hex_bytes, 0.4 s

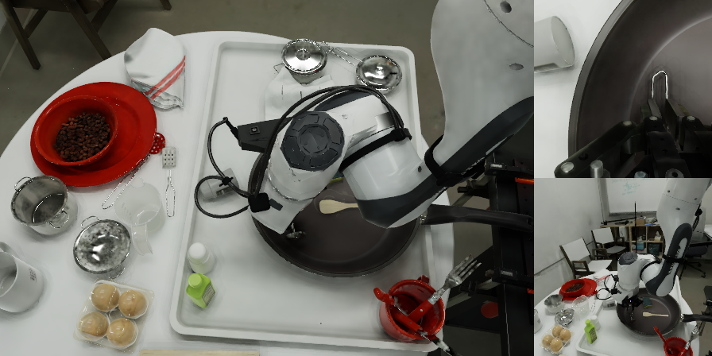R 31 754 341, -7 97 23, 98 2 21, 13. Camera 785, -1 89 45, 100 1 0

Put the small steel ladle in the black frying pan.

7FA805801800800800FFA
